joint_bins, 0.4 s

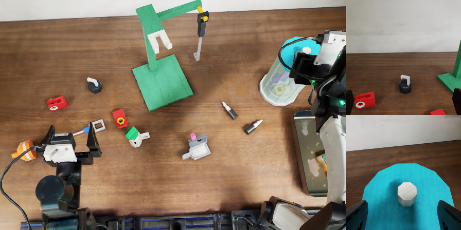R joints -20 74 54 -11 -11 -5, 394 -355 252, 86 -11 -50, -13 -99 -1, 67. L joints 5 0 2 -5 3 2, 242 258 203, 100 4 -6, 4 -100 -2, 94. Camera -1 5 890, 36 0 -93, -4 -100 -1

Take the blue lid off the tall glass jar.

130 141 133 140 130 128 179 128 128 128 128 128 128 255
